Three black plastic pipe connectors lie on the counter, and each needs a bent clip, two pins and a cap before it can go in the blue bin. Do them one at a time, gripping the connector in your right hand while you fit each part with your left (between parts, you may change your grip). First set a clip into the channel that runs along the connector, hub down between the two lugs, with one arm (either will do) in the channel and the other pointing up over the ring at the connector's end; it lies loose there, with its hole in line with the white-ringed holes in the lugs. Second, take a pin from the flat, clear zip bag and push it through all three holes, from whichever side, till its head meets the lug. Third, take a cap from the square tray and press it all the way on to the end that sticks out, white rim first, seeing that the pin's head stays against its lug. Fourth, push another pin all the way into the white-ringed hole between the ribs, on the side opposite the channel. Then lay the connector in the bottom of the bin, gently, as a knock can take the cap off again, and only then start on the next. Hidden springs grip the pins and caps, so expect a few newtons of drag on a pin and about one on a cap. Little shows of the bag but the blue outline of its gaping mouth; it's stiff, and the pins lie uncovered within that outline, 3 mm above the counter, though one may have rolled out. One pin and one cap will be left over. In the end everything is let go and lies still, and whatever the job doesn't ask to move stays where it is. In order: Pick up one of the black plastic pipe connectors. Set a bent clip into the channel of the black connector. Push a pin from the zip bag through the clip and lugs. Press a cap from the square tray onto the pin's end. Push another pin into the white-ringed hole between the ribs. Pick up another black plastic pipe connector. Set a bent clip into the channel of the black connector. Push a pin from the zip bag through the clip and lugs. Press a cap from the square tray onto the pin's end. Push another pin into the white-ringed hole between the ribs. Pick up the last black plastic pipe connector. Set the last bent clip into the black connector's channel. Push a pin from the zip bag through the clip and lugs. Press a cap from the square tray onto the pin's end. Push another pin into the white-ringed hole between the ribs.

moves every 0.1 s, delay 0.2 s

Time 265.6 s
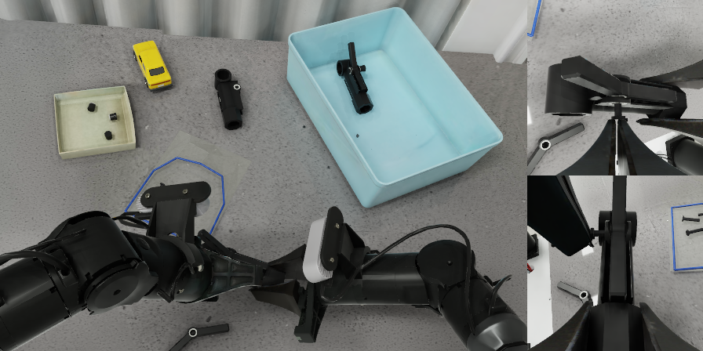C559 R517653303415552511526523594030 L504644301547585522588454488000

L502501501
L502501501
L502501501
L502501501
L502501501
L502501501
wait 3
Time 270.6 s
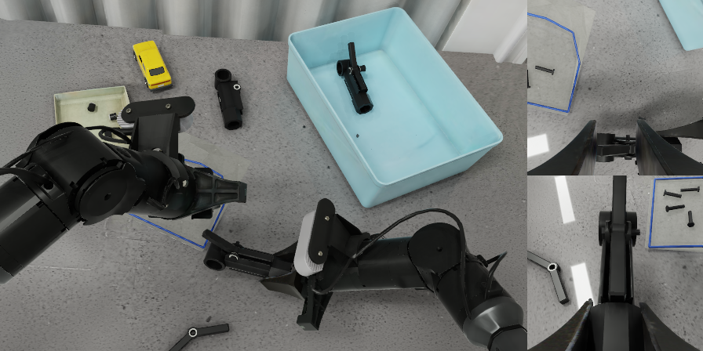C559 R522659310429568515528508596030 L497633325541584535591462486024

R539482590537513472490 L457506566507498513500
R534468593542512476490 L451510562506498513500
R529456594545510478490 L448512558505498513500
R521442591549507481490 L445515554504498513500
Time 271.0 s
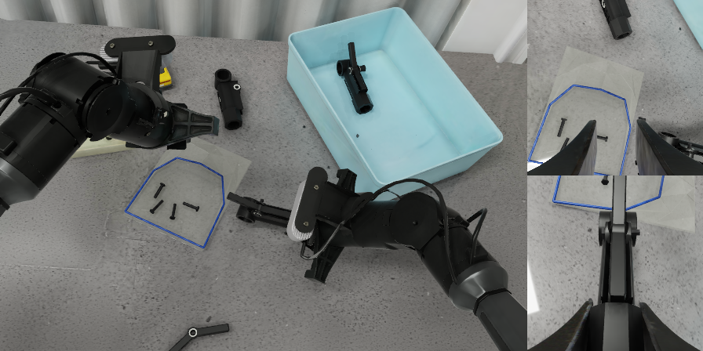C559 R532661331454580538530474592030 L485636349529586543596474486024

R514431588552504483490 L443516550504498513500
R504420581555501486490 L442520544503498512500
R495412574557498488490 L441523541503498512500
R485405563559494491490 L447525535503499510500
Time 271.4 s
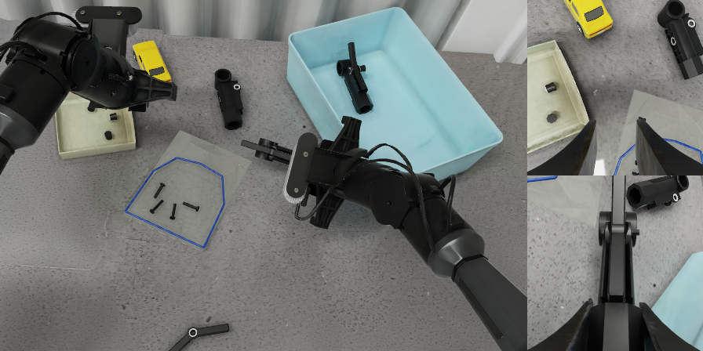C559 R536655354470570564521439576030 L468645368517588544598486488024

R477398554560491492490 L453525530504499509500
R467395540561488494490 L465523521504499506500
R458392528561484497490 L474521513504500505500
R453392513562482499490 L483515506503500503500
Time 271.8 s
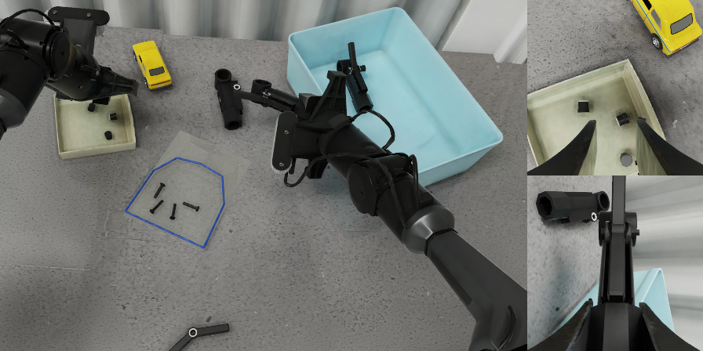C559 R531645372472545585506413548030 L452659380508590544599496490024

R449393500562479501490 L491509501503500502500
R449398486560478503490 L495498499504500502500
R451402475557477505490 L497489498504500501500
R458408467552479507490 L497484498504500501500
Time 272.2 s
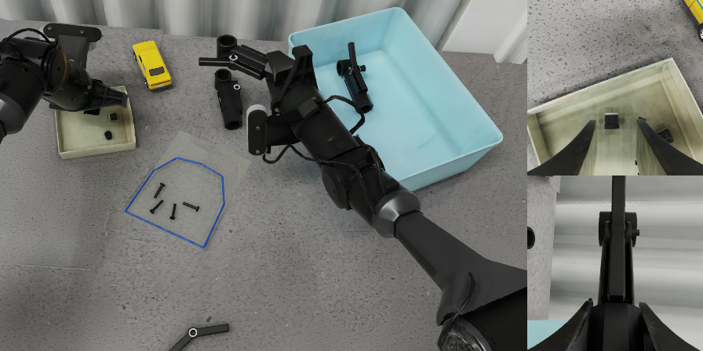C559 R518634380458512590495401511030 L447670383506590543599498490024

R465413461548480509490 L496483497503500501500
R474419460542483510490 L497483497503500501500
R480423460538484511490 L497483497503500502500
R488427464532487511490 L497483497503500501500
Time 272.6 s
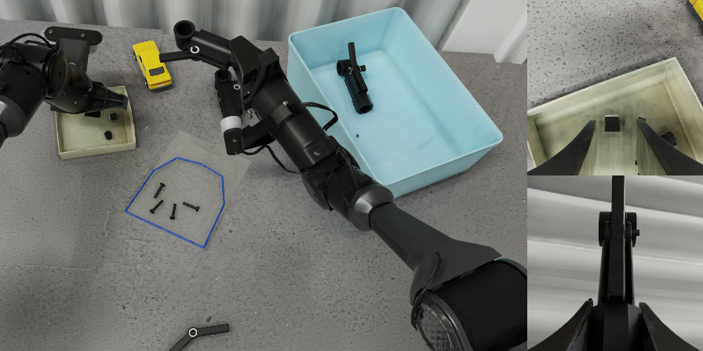C559 R505627378444488582493402481030 L447671383506590544599498490024

R494429468528490511490 L497483496503500501500
R498431470525491511490 L497483496503500501500
R499432471524492511490 L497483496503500501500
R499433471523492511490 L497483497503500501500
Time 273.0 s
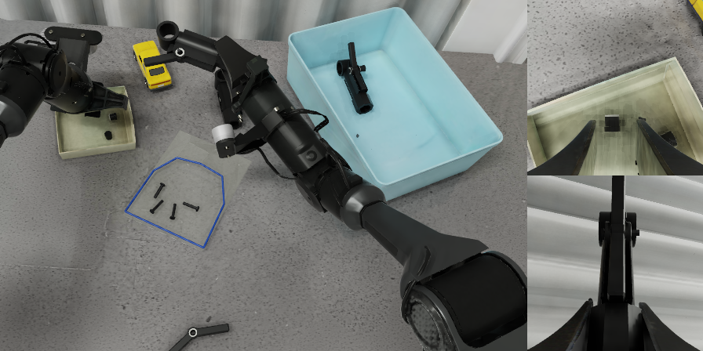C559 R501625376439479576495405471030 L447671383506590544599498490024

R500434471523492511490 L497483497503500501500
R500434471523492511490 L497482497503500501500
R500434471523492511490 L497482497503500501500
R500434471523492511490 L497482497503500501500
R500434472523492511490 L497482497503500501500
R501438473521493510490 L497482497503500501500
R502447477518494510490 L497483497503500501500
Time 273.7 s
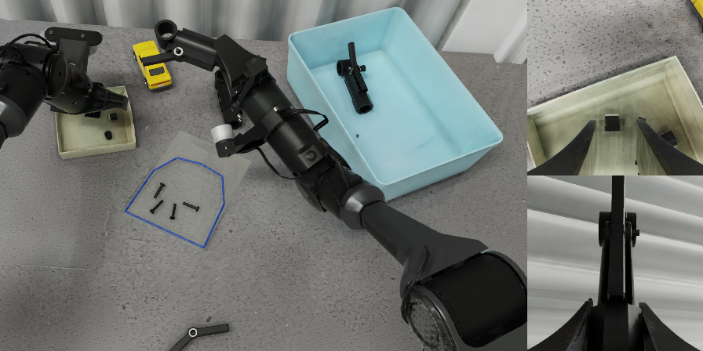C559 R500623375438477575496405468030 L447671383506590544599498490024

R503457480515495509490 L498486497
R503461482514495509490 L498492498
R503461482514495509490 L499497498
R503461482514495509490 L499498498
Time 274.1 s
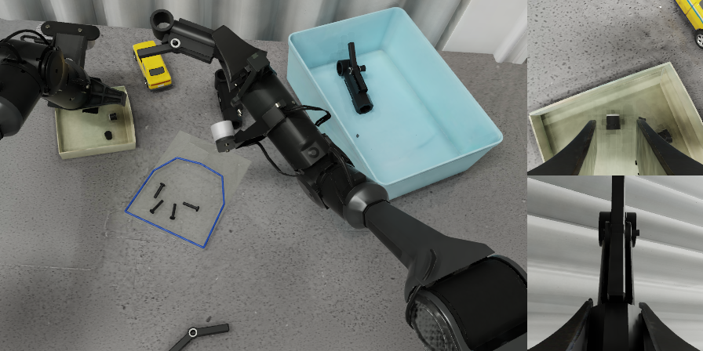C559 R500618374437472573498407463030 L447667383506588546599498490024

R503461482514495509490 L499498498
R503462482514495509490 L499497498
R503465483512496508490 L499497498
R503472486510496507490 L499498498
R502478489508497506490 L499498498
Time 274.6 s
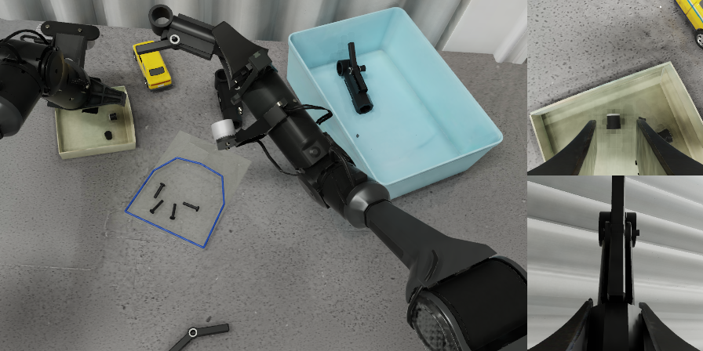C559 R500614373437468570501409459030 L447667383506588546599499490024

R502481490508497506490 L499497498
R502481490508497505490 L500497498
R502481490507497505490 L499497499
R502482490507497505490 L499497499
R502482490507497505490 L500497499
